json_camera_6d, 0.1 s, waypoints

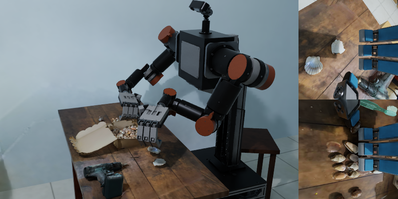R -111 130 2140, -17 90 39, 28 -34 90, 10, tips -98 -72 131, -86 -91 121, -59 -104 114, -35 -121 112. L -19 194 1573, 6 90 44, 14 43 -89, 15, tips -99 72 131, -88 97 123, -61 110 119, -34 124 112. Camera 859, 0 -94 -34
{"right": {"position": [-0.111, 0.130, 2.140], "rotation": [-0.944, -0.267, 0.197, 0.283, -0.338, 0.898], "gripper": 0.010, "thumb": [-0.098, -0.072, 0.131], "index": [-0.086, -0.091, 0.121], "middle": [-0.059, -0.104, 0.114], "ring": [-0.035, -0.121, 0.112]}, "left": {"position": [-0.019, 0.194, 1.573], "rotation": [0.989, -0.110, 0.097, 0.135, 0.429, -0.893], "gripper": 0.015, "thumb": [-0.099, 0.072, 0.131], "index": [-0.088, 0.097, 0.123], "middle": [-0.061, 0.110, 0.119], "ring": [-0.034, 0.124, 0.112]}}

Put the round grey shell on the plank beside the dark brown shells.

{"right": {"position": [-0.111, 0.092, 2.126], "rotation": [-0.941, -0.264, 0.210, 0.294, -0.335, 0.895], "gripper": 0.011, "thumb": [-0.099, -0.072, 0.131], "index": [-0.086, -0.091, 0.121], "middle": [-0.059, -0.104, 0.114], "ring": [-0.035, -0.121, 0.112]}, "left": {"position": [-0.019, 0.194, 1.573], "rotation": [0.989, -0.109, 0.097, 0.135, 0.429, -0.893], "gripper": 0.016, "thumb": [-0.099, 0.073, 0.131], "index": [-0.088, 0.097, 0.123], "middle": [-0.061, 0.110, 0.119], "ring": [-0.034, 0.123, 0.112]}}
